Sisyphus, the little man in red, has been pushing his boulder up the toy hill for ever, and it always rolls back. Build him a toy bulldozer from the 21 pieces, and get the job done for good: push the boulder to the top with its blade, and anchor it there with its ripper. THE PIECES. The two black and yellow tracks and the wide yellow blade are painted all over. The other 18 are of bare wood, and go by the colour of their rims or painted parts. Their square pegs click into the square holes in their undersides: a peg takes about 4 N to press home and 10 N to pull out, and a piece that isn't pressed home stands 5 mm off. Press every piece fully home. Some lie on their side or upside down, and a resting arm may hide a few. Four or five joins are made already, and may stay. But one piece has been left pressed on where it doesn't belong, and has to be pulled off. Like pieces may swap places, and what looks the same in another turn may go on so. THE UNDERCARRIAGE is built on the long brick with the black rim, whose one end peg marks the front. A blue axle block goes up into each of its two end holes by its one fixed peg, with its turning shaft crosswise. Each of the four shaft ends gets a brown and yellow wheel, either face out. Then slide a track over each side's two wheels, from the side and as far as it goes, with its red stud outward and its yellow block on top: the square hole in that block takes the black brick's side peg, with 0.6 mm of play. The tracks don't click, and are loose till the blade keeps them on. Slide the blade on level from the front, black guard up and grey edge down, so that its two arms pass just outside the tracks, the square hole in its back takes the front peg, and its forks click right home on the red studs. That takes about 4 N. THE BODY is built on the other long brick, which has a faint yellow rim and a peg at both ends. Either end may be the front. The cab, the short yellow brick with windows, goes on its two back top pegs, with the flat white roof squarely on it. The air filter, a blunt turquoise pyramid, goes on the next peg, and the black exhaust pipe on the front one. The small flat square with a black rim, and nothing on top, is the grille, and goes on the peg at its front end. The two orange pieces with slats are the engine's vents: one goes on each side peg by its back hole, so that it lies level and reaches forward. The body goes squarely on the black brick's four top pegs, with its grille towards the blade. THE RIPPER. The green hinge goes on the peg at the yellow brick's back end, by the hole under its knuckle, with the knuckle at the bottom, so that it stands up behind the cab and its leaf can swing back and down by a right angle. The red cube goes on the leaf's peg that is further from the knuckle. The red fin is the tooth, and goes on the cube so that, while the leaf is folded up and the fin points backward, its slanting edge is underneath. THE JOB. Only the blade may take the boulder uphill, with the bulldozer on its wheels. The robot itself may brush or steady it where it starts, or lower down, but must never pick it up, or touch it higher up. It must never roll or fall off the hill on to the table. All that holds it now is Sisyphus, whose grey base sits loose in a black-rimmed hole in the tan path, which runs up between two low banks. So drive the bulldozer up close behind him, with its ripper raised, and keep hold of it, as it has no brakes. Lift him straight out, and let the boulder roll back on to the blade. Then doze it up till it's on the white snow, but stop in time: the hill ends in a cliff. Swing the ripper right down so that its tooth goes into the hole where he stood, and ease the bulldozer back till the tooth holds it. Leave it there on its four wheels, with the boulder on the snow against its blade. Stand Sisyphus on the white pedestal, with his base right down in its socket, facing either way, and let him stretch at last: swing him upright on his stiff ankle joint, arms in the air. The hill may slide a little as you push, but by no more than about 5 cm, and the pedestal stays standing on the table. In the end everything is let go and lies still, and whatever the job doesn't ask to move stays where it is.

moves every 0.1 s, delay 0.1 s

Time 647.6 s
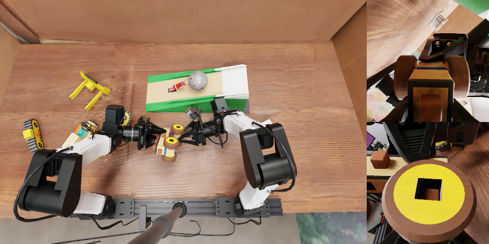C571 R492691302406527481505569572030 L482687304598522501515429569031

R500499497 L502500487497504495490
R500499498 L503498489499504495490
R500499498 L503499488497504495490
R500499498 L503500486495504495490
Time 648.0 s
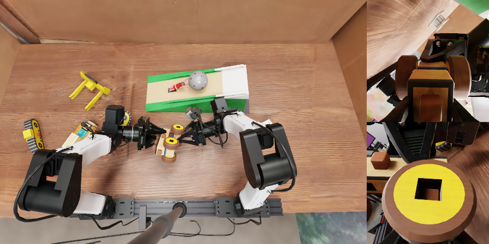C571 R492691302406527481505569572030 L482687304598522501515428568031

R500499498 L502500486495504495490
R500499498 L502501486495504496490
R500500498 L502501485495505496490
R500500498 L502501485495505496490
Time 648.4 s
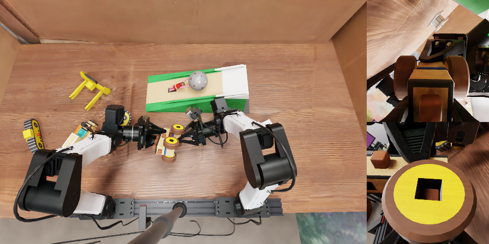C571 R492691302406527481505569572030 L482687304598522501515429568031

R500499498 L503499488497504495490
R500500498 L503498489498504495490
R500499498 L503499488497504495490
R500500498 L502500487495504495490
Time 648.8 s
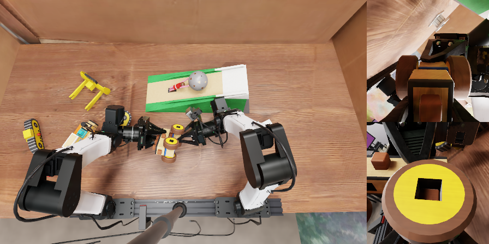C571 R492691302406527481505569572030 L482687304598522501515428568031

R500500498 L502500487495504495490
R501502496500500499490 L503500487495504495490
R503505495500500498490 L503500486495504495490
R502504495 L502500486495504496490
R501503496 L502501485495505496490
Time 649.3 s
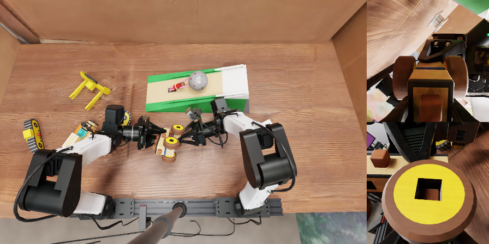C571 R492691302406527481505569572030 L482687304598522502515428568031

R500503497501500499490 L502501486495505496490
R500503497502500500490 L503499488498504495490
R500502496 L503498490499504495490
R500501493 L503499488497504495490
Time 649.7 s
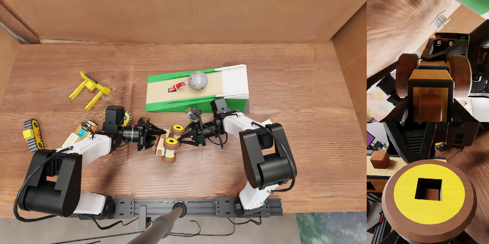C571 R492691302406527481505568573031 L482687304597522501515429568031

R500497495 L502500487495504495490
R500493496 L502500487495504495490
R501495500 L503500486495504495490
R501497503 L503500486495504495490
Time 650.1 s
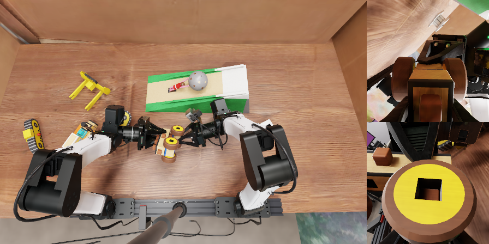C571 R492691301406527481505568573031 L482687304598522501515428568031

R500502504 L502501486494504496490
R500505506 L502501485494505496490
R499506503 L502501485495505496490
R499506500 L503499488498504495490
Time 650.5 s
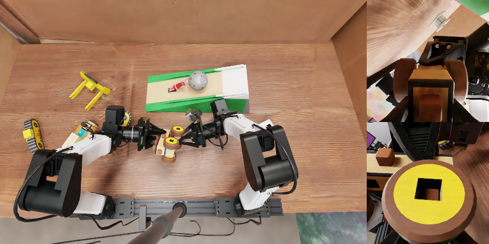C571 R492691301406527481505569572031 L482688303597522501516430570031

R500503498 L503498490499504495490
R500500496 L503499488497504495490
R501500497497500499490 L503499487496505495490
R501499499 L503499487495505495490
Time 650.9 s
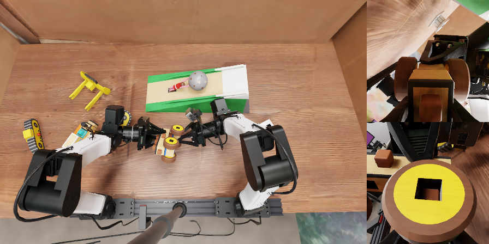C571 R492691302406527481505567574031 L482687304597522502515428568031

R500500500 L503499487496505495490
R500501503 L503499488497504495490
R500502503 L503498488497504495490
R499502502 L503499487496504495490
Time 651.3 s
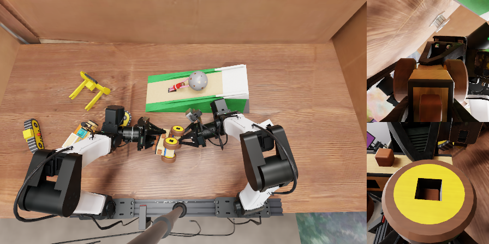C571 R492691301406527481505569572031 L482687304597522501515429568031

R499502502 L503500486495505495490
R499501501 L503500486496505495490
L503499487496505495490
L503499487496505495490
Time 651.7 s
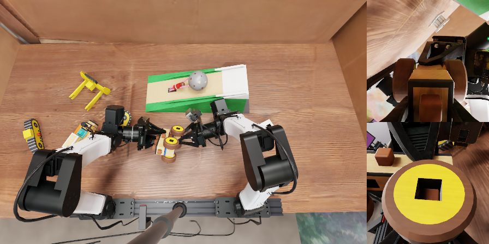C571 R492691301406527481505569572031 L482687304597522501515429569031

L503499487496505495490
L503499488497504495490
L503498488497504495490
L503499488497505495490
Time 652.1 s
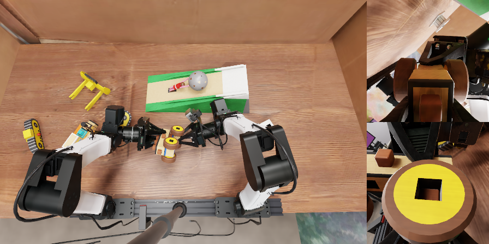C571 R492691301406527481505568573030 L482687304597522501515429569031

L503500486496505495490
L503499487496505495490
L503499488497504495490
L503499488497505495490
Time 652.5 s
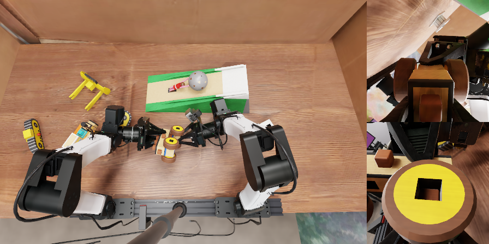C571 R492691301406527481505569572030 L482688304597522501515429569031

L503499487496505495490
L503499487496505495490
L503498488497504495490
L503498488497504495490
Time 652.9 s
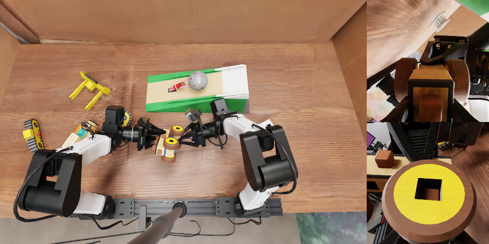C571 R492691301406527481505569572030 L482688304597522501515430569031

R502505501500500499490 L503498488497504495490
R504508501499501498490 L503499487496505495490
R503506501 L503499487496505495490
R502502502501500499490 L503499487496504495490
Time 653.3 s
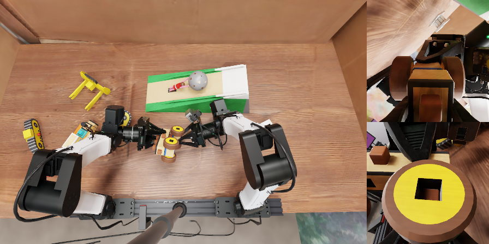C571 R492692301406527480506570571030 L482688304597522501515429569031

R502502502 L503498488497504495490
R501501502502500500490 L503499488496504495490
R500500502 L503500486496505495490
R500499500 L503500486496505495490
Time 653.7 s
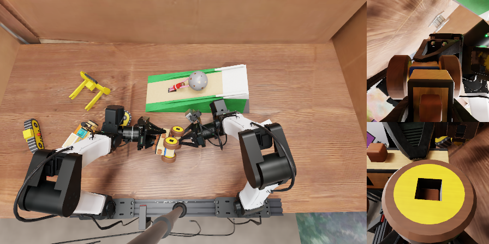C571 R492692301406528480505570571030 L482687304598522502515429568031

R501498500 L503499487496505495490
R501496499 L503500487496505495490
R501497501 L503499487496505495490
R501497503 L503499487497505495490
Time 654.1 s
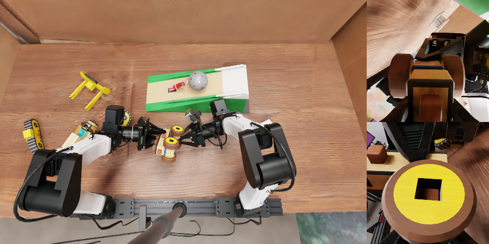C571 R492692301406528481505569572030 L482687304597522501515429569031

R501499503 L503499488497504495490
R501501504 L503498488497504495490
R500502501 L503499487496505495490
R500501499 L503500486495505495490
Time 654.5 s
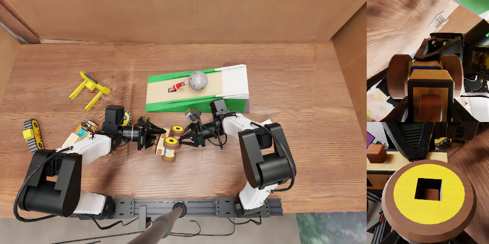C571 R492692301406528481505569572030 L482687304598522502515428568031

R500499499 L503499487496505495490
R501497498 L503499487497505495490
R501498498 L503499487497505495490
R501498499 L503499487496505495490
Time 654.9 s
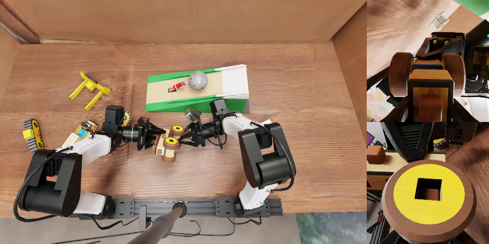C571 R492693302406528481506569572030 L481688304597522501515429569031

R501498499 L504498488496505495490
R501498499 L504498488497504495490
R501498499 L504498488497504495490
R501498499 L503499487496505495490
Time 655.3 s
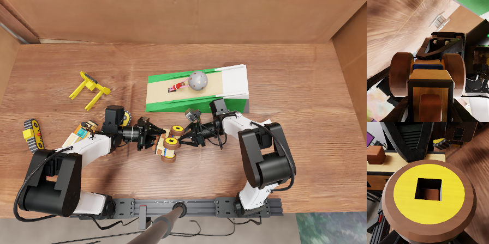C571 R492693302406528481506569572030 L482687304597522502515429568031

R501498499 L503500486495505495490
R500498500 L503499487496505495490
R500498500 L504498488497505495490
R500498500 L504498488497505495490
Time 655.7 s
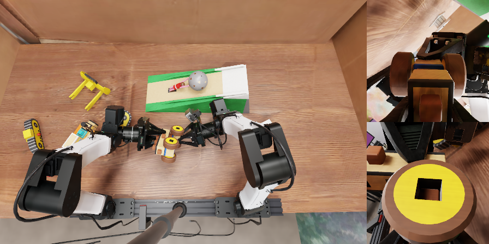C571 R492693302406528481506569572030 L481688304597523501515430569031

R500498500 L503498488497505495490
R500498500 L503498488497505495490
R500498500 L504498488498505495490
R500498500 L504497489498505495490
R500498500 L504497489498504495490
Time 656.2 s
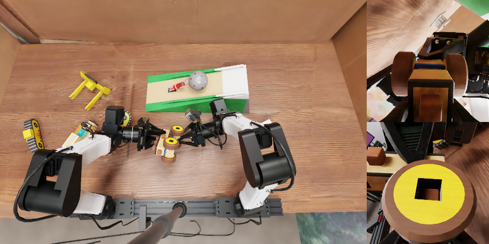C571 R492693302406528481506569572030 L481688303597523501516430570031

R500498500 L504497489498504495490
L504498488497505495490
L503499486496505495490
L503499487496505495490
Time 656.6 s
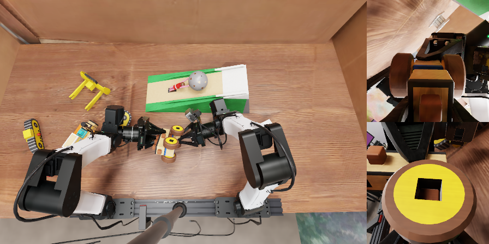C571 R492692302406528481506568573030 L481688304597522502515429569031

L504498487497505495490
L504498488497505495490
L503498488497505495490
L503498488497505495490
L504498488497505495490
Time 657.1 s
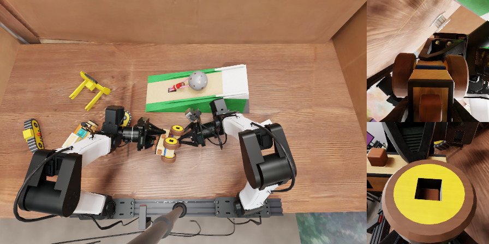C571 R492692302406528481506568573030 L481688304597523501515430570031

L504497489498504495490
L504497489498504495490
L504498488497505495490
L503499486496505495490
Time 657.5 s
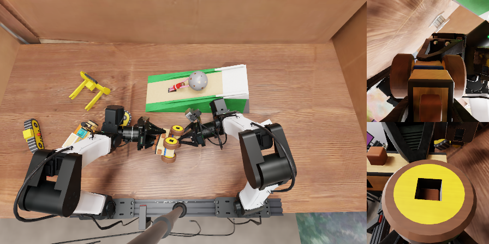C571 R492692302406528481506568573030 L482687304597522502515429568031

L503499487496505495490
L504498487497505495490
L504498488497505495490
R502500499 L503498488497505495490
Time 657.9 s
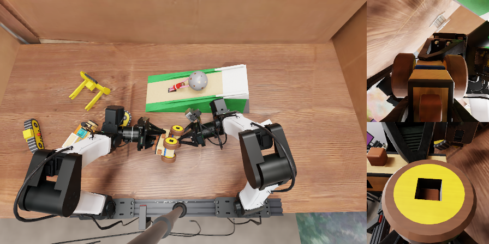C571 R492692302406528481506568573030 L481688304597523501515429569031

R503500499 L504498488497505495490
R503500500499500499490 L504498488497505495490
R503499500498499498490 L504498489497504495490
R501499503 L504498489498504495490
